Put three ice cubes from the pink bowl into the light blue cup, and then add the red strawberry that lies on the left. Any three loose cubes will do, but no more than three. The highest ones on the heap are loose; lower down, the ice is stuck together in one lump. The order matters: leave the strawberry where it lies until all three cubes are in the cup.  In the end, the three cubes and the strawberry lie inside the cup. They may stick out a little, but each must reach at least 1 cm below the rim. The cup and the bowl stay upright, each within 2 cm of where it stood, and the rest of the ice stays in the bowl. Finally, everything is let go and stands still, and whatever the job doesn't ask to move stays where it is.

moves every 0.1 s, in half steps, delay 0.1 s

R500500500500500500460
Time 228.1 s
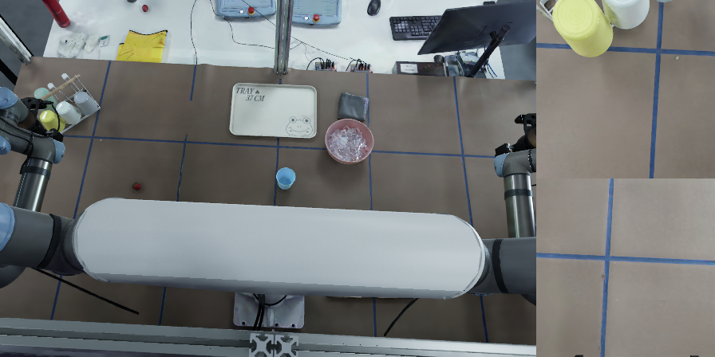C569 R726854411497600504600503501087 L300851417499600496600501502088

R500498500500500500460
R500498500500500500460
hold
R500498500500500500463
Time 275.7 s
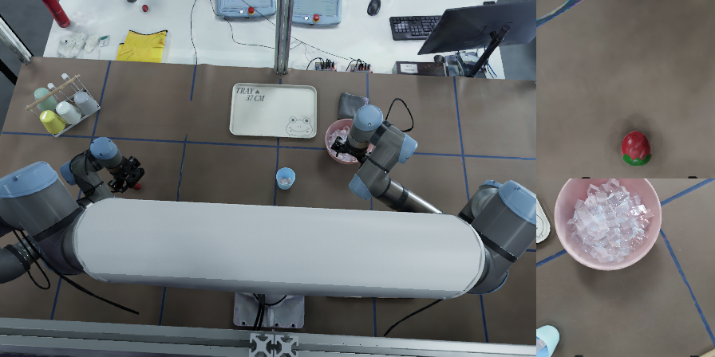C569 R575839400501600500588499452088 L365895400500600500446500416072

L520532489500500500492
L518534489
L516536491
L514536493
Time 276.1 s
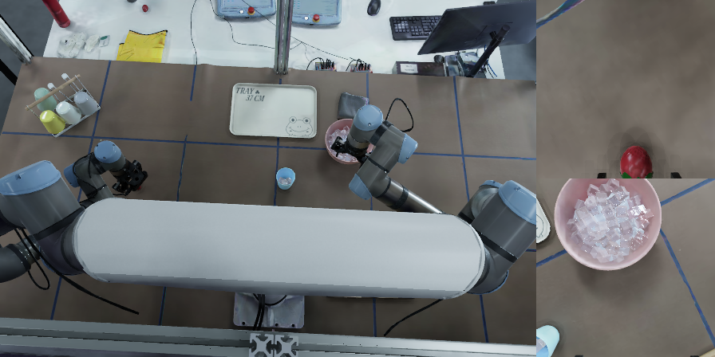C569 R575839400501600500588499452088 L367898399500600500446500416056

L510532496
L506528498
L504520500
L502516500
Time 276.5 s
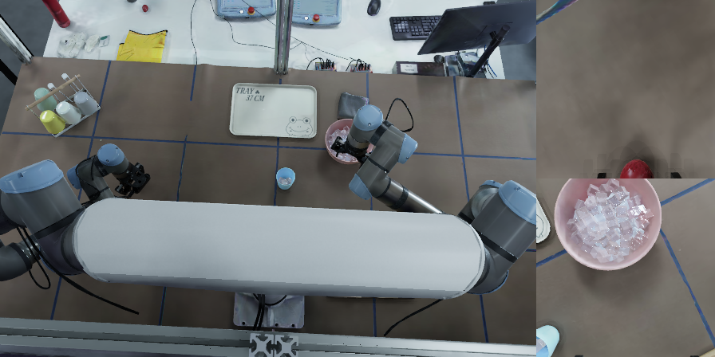C569 R575839400501600500588499452088 L368903398500600500446500416056

L502510502500498500460
L502504502500498500460
L502502502500498500460
hold
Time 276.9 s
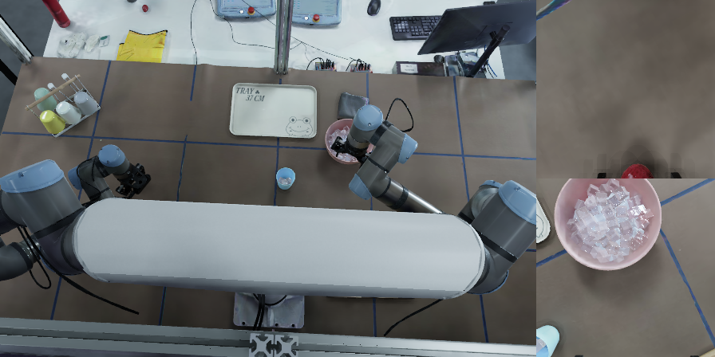C569 R575839400501600500588499452088 L368904398500600500446500416052

L500500502500500500460
L500498500500500500467
L500480500500500500470
L500462500500500500470
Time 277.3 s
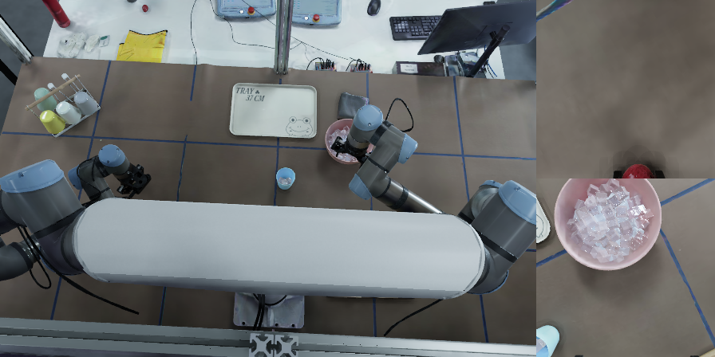C569 R575839400501600500588499452088 L369904398500600500446500416030

L522428501500500500470
L542400502
L570380503
L592366504
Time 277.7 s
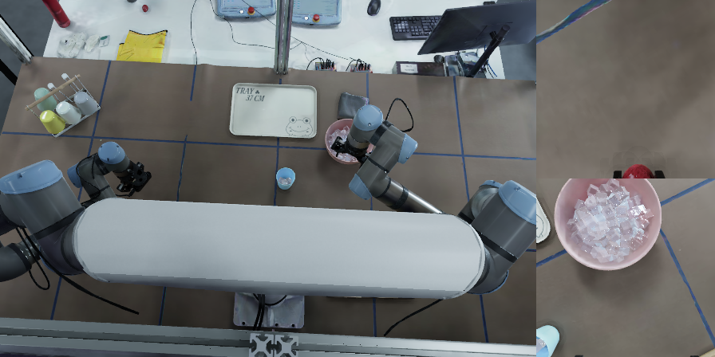C569 R575839400501600500588499452088 L370899398500600500446500416030

L606358503
L616354502
L590388502
L590388502
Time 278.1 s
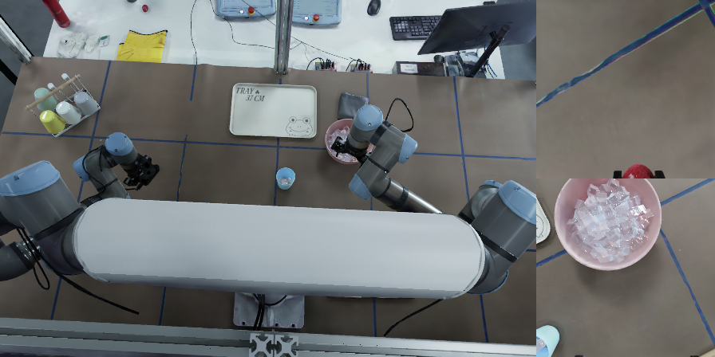C569 R575839400501600500588499452088 L383881398500600500446500416030

L594386502
L592388504
L588392502
L564420501
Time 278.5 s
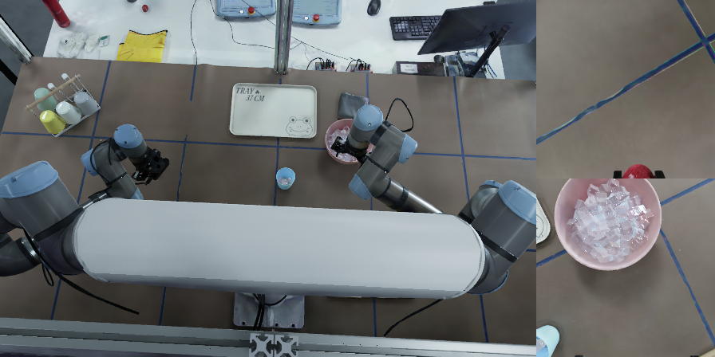C569 R575839400500600500588499452088 L393869399500600500446500416030

L542446500
L522470501
L510484502
L504492502
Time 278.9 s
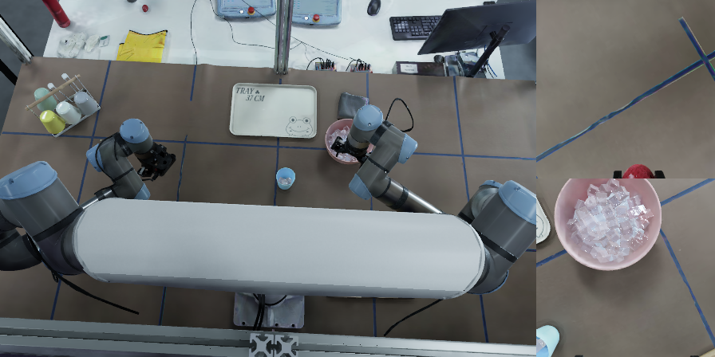C569 R575839400500600500588499452088 L400860399500600500446500416030

L502496500
hold
hold
hold
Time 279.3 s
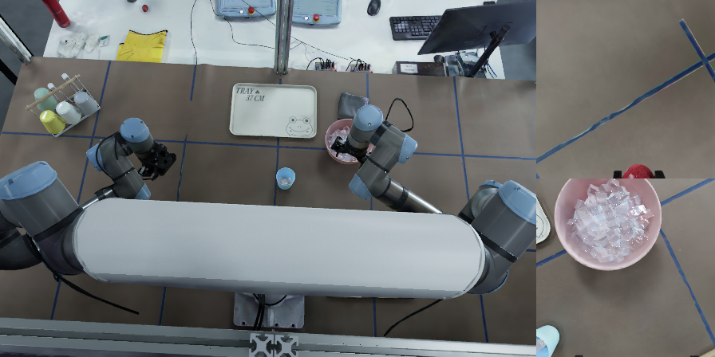C569 R575839400500600500588499452088 L401859399500600500446500416030

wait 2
L504504504
L521514513500494500490
L547528526500486500490
L580544540500476500490
L619560552500466502490
L657572561500456502490
L693580563500448502490
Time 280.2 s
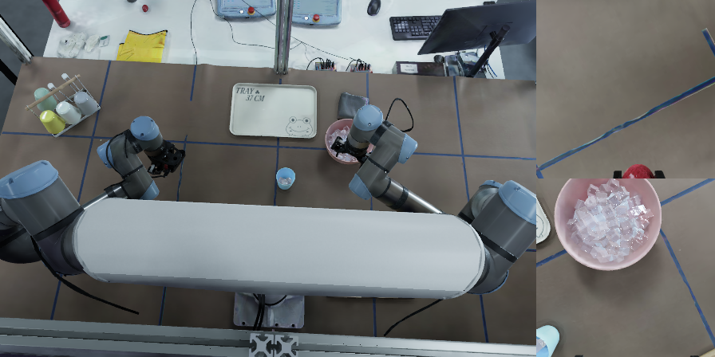C569 R575839400500600500588499452088 L410864403500600500454500411030

L731582559500442502490
L686564543500454502490
L712560534500452502490
L735554525500448502490
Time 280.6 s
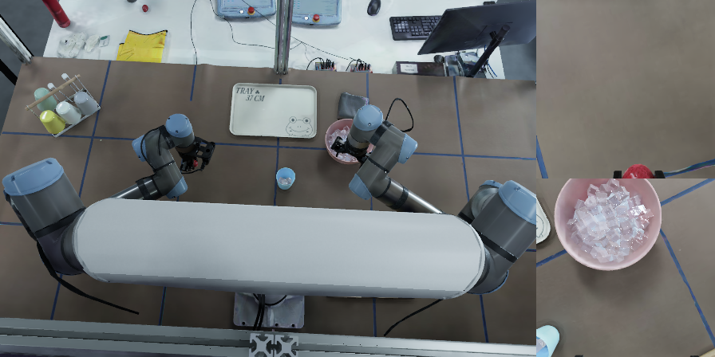C569 R575839400500600500588499452088 L433873411499600500474500404030

L771550515500442500490
L723536507500452500490
L738526495500450500490
L749516480500448500490
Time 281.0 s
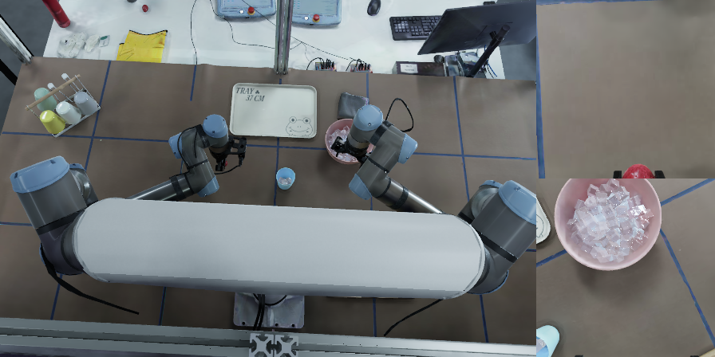C569 R575839400500600500588499452088 L462879413499600500495500400030

L767506467500444500490
L713500470500456500490
L708492462500456500490
L696484457500460498490
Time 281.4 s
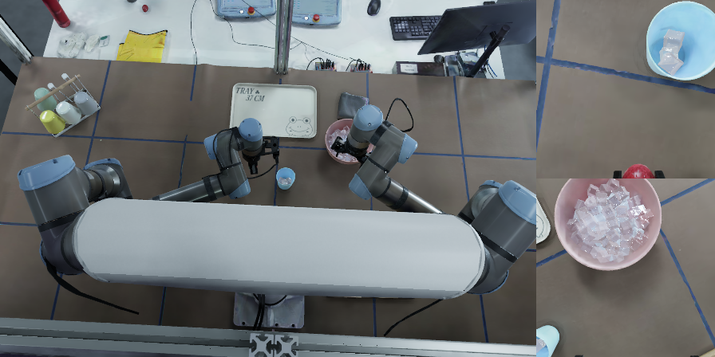C569 R575839400500600500588499452088 L491880411499600500516500401030

L688480453500462498490
L668478454500466498490
L630482462500474500490
L587486474500482500490
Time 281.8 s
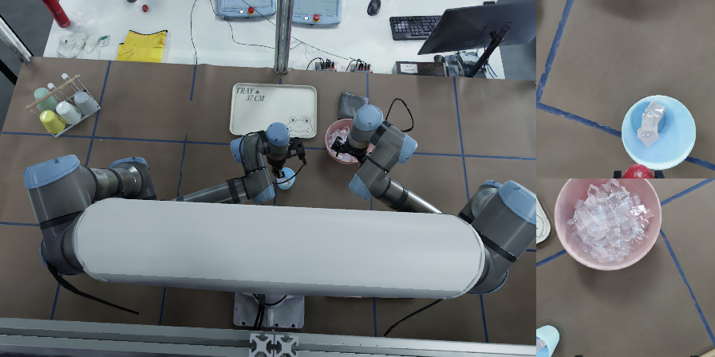C569 R575839400500600500588499452088 L511878407500600500530500405030

L551492484500490500490
L526496491
L514498493
L506500496
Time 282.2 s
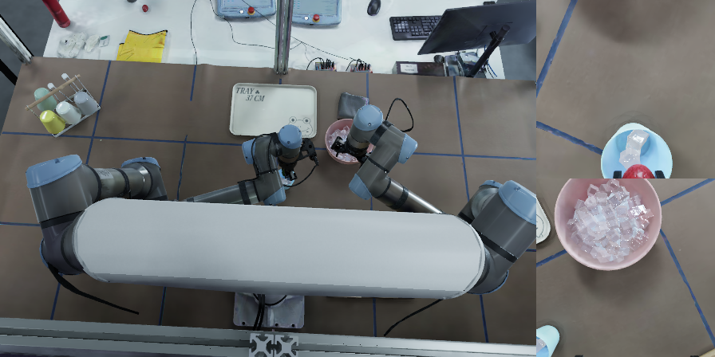C569 R575839400500600500588499452088 L521876404500600500537500407030

L504500496
hold
hold
hold
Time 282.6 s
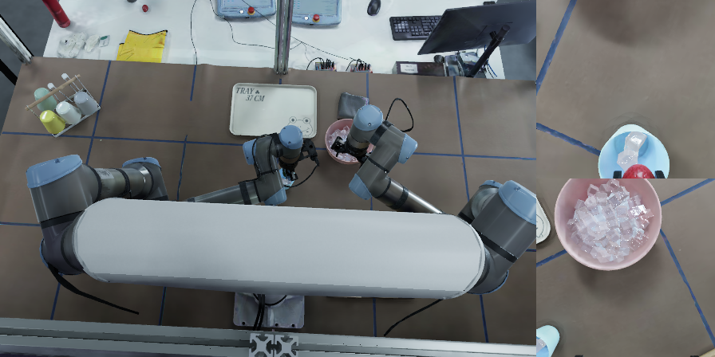C569 R575839400500600500588499452088 L521876403500600500537500407030

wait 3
L498512502
L498522502
L496532504
L496536504
L494534502
L494532502
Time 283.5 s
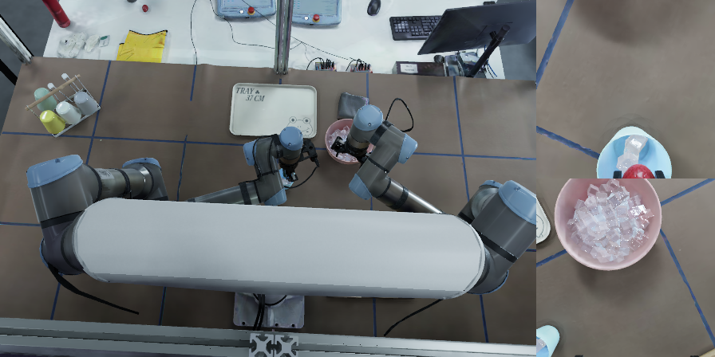C569 R575839400500600500588499452088 L521879403500600500537500407030

L494530500
L496530500
L496528500
L496528500
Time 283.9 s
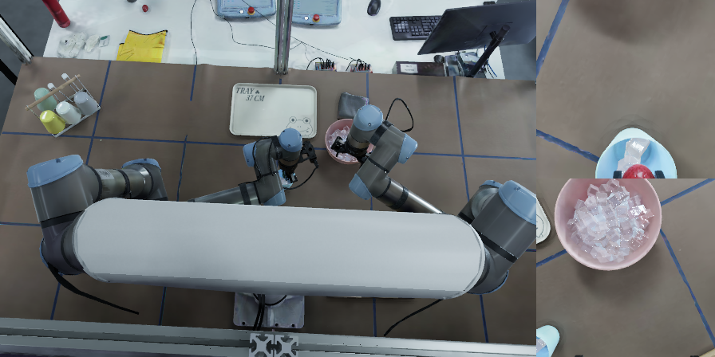C569 R575839400500600500588499452088 L521882403500600500537500407030

L496526500
L496524500
L496520500
L496518500
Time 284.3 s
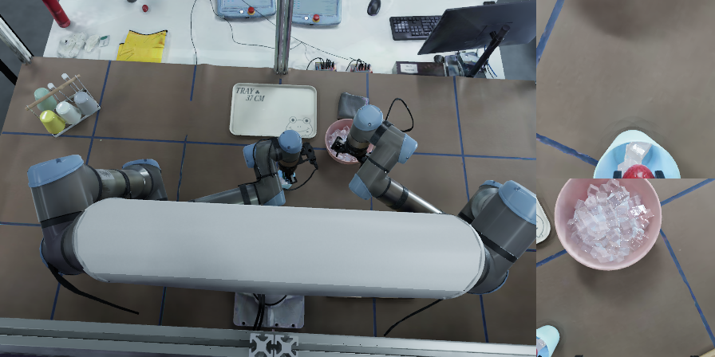C569 R575839400500600500588499452088 L521885403500600500537500407030

L498518500
L498516500
L498516500
L498514500
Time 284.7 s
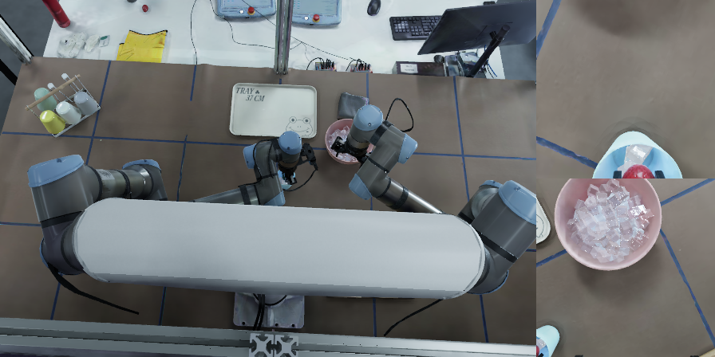C569 R575839400500600500588499452088 L521887403500600500537500407030

L496512500
L496512500
L496510500
L496512500
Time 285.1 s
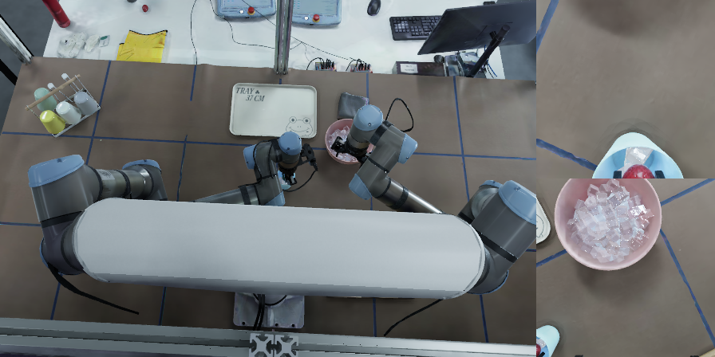C569 R575839400500600500588499452088 L521888403500600500537500407030

L496512500
L498512500
L498512500
L498512500
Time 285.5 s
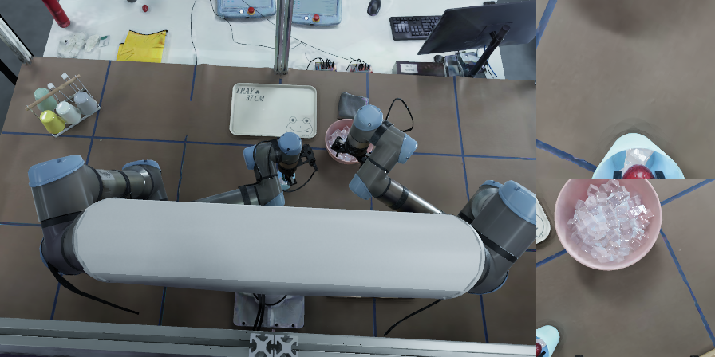C569 R575839400500600500588499452088 L521889403500600500537500407030

L498510500
L498506500500500500514
L498502500500500500508
L498502500500500500508
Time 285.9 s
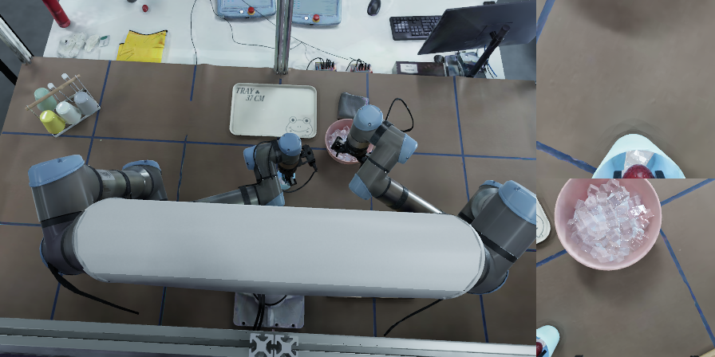C569 R575839400500600500588499452088 L521890403500600500537500407030

L498502500500500500508
L498502500500500500508
L498502500
L496502500
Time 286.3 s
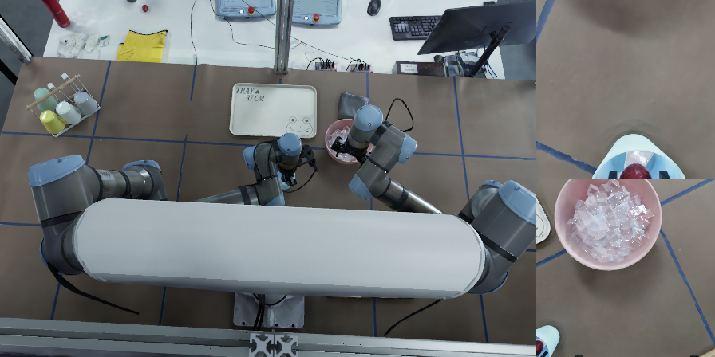C569 R575839400500600500588499452088 L521890403500600500537500407038

L498500500
hold
hold
hold
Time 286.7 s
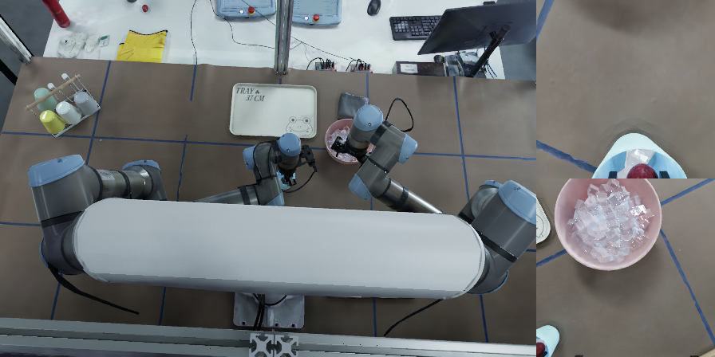C569 R575839400500600500588499452088 L521890403500600500537500407038

L500478500
L500460500
L486430503500500500540
L472404505500500500540
L434390507500500500540
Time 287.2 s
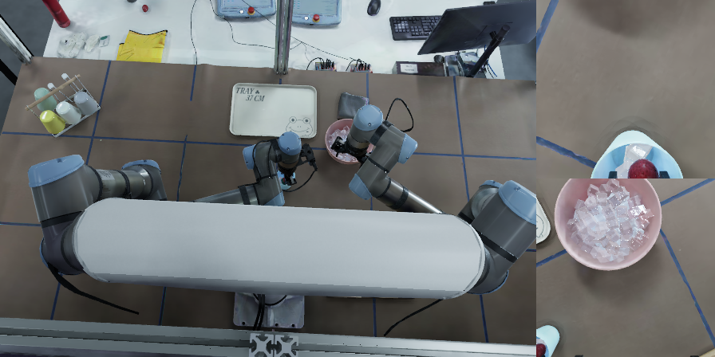C569 R575839400500600500588499452088 L520886403500600500537500407038

L400382509500500500540
L388392507500500500540
L386402507500500500526
L416430504500500500511
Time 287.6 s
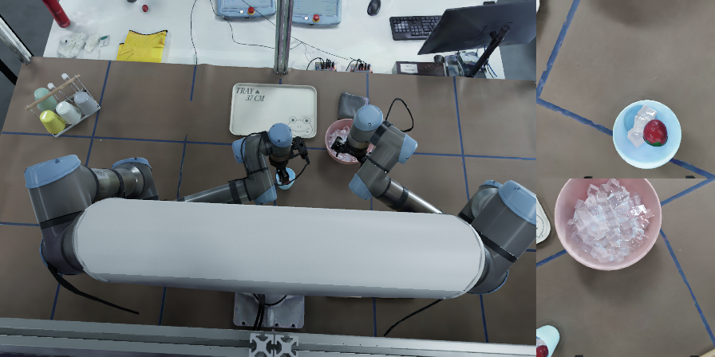C569 R575839400500600500588499452088 L511873404500600500537500407077

L444454503500500500510
L468474504500500500507
L484488503
L492496502
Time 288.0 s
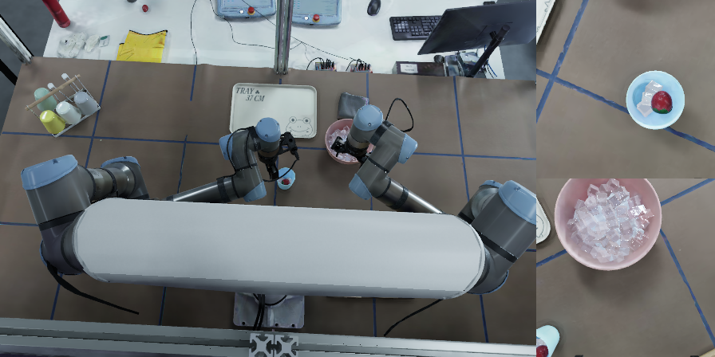C569 R575839400500600500588499452088 L503866404500600500537500407088

hold
L504504502
L506504500
L506504500
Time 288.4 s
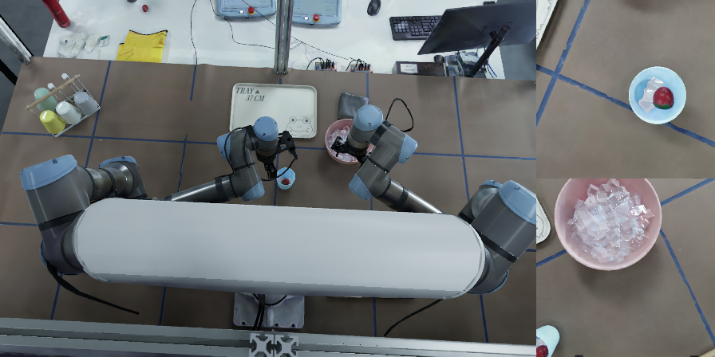C569 R575839400500600500588499452088 L501865405500600500537500407088

L506504500
L508502500
L506500498
L504500498
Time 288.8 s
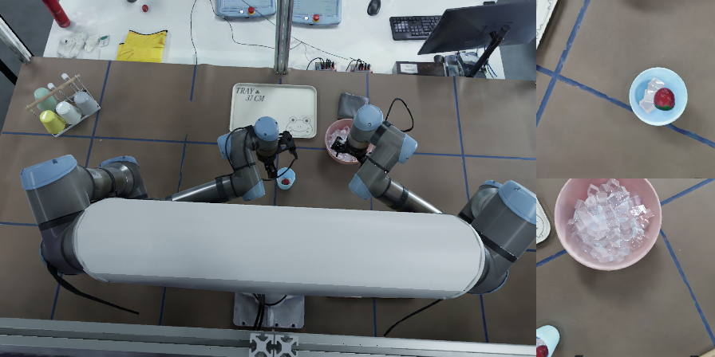C569 R575839400500600500588499452088 L502866405500600500537500407088

hold
hold
hold
hold
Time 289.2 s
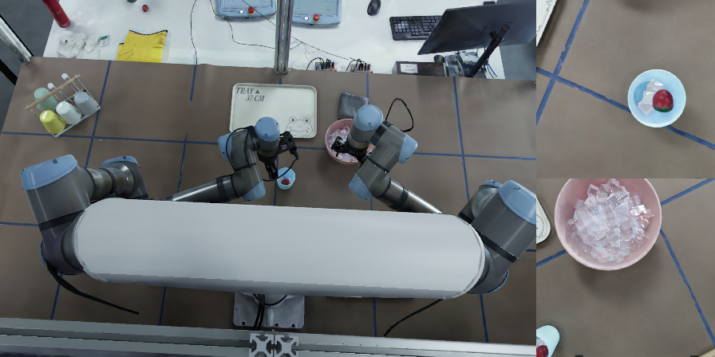C569 R575839400500600500588499452088 L502866405500600500537500407088

hold
hold
hold
hold
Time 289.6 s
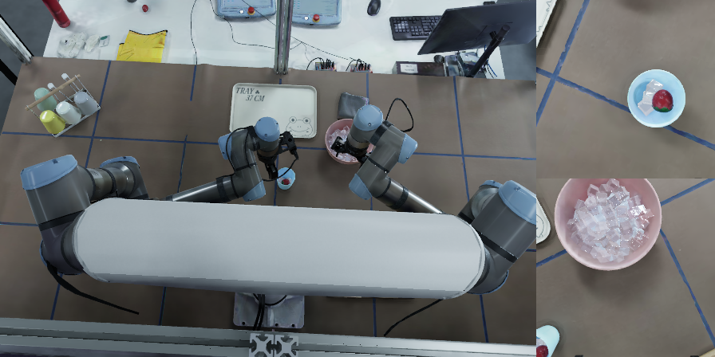C569 R575839400500600500588499452088 L502866405500600500537500407088

hold
hold
hold
hold
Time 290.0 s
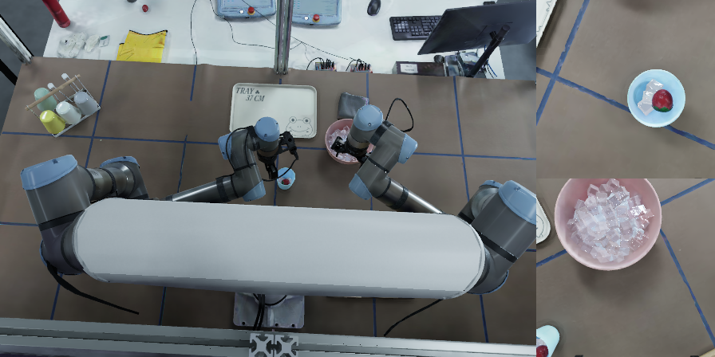C569 R575839400500600500588499452088 L502866404500600500537500407088

hold
hold
hold
hold
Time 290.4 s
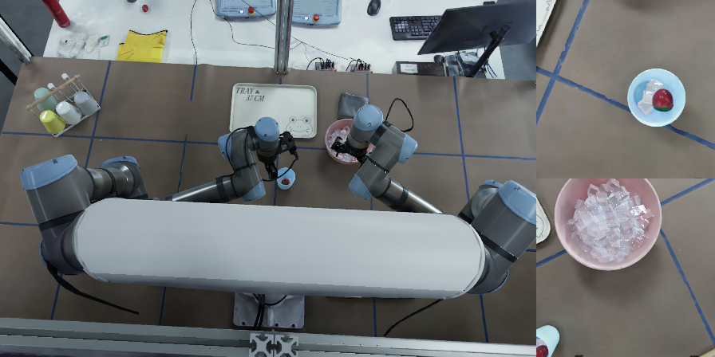C569 R575839400500600500588499452088 L502866404500600500537500407088

done
